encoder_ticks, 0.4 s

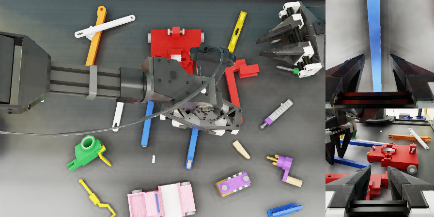R joints -70 30 51 -90 -90 8, 189 -199 76, -23 97 3, 97 23 0, 23. L joints 4 43 -18 1 66 -76, 36 -67 13, 0 1 -100, -17 -98 -1, 33. Camera -149 -10 780, 27 2 -96, 3 -100 -1
1246,2394,2634,1030,1019,2139,23,2092,2532,1839,2056,2798,1183,33

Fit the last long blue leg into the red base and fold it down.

1246,2394,2634,1030,1019,2139,23,2092,2532,1842,2057,2797,1183,0
